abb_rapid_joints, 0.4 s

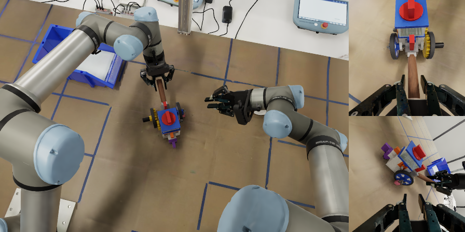R joints 74 -64 101 -104 -38 178, 600 -187 143, -2 82 -57, 45 52 73, 29. L joints -102 -138 -57 -94 75 146, 643 22 100, -38 -20 -90, -42 91 -3, 38. Camera 256 -122 972, 30 7 -95, 22 -98 0
T_ROB_R: MoveAbsJ [73.9,-63.9,100.9,-103.9,-38.0,177.8], vmax, fine, tool0;
T_ROB_R: g_MoveTo 29.4;
T_ROB_L: MoveAbsJ [-102.4,-137.7,-57.4,-94.4,74.6,145.7], vmax, fine, tool0;
T_ROB_L: g_MoveTo 38.1;

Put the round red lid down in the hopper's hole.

T_ROB_R: g_MoveTo 29.7;
T_ROB_L: MoveAbsJ [-101.9,-137.9,-53.6,-98.1,74.8,146.2], vmax, fine, tool0;
T_ROB_L: g_MoveTo 37.5;
